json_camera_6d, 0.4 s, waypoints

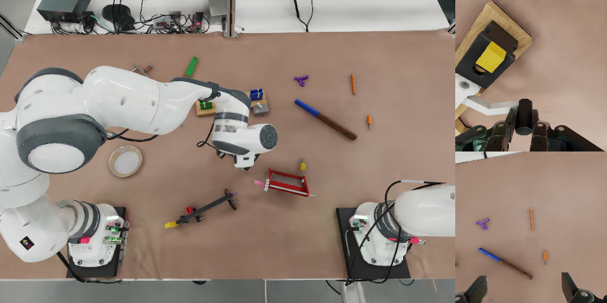R 572 -437 609, 7 30 95, 99 11 -10, 85. L -24 -27 936, -39 3 92, -59 76 -27, 20. Camera 934, -1 -35 -94
{"right": {"position": [0.572, -0.437, 0.609], "rotation": [0.136, -0.947, 0.290, 0.988, 0.110, -0.105], "gripper": 0.085}, "left": {"position": [-0.024, -0.027, 0.936], "rotation": [0.708, 0.651, 0.276, -0.592, 0.759, -0.271], "gripper": 0.020}}

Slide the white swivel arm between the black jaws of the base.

{"right": {"position": [0.572, -0.437, 0.609], "rotation": [0.136, -0.947, 0.290, 0.988, 0.110, -0.105], "gripper": 0.085}, "left": {"position": [-0.023, -0.022, 0.934], "rotation": [0.707, 0.651, 0.277, -0.592, 0.758, -0.272], "gripper": 0.000}}
